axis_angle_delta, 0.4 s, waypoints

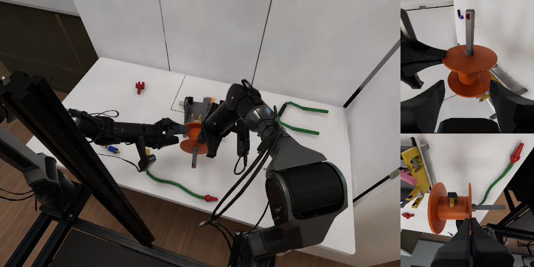R 225 -87 200, -2 43 -90, -97 -21 -8, 3. L 232 -12 179, 46 -80 -39, -1 44 -90, 69. Camera -159 -195 799, 55 16 -82, 29 -96 0

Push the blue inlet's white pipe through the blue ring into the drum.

right position: 0.0 0.0 0.0; gripper: 0.0
left position: -0.1 0.4 -0.1; rotation: 0.22 0.64 0.74 0.6; gripper: 6.9
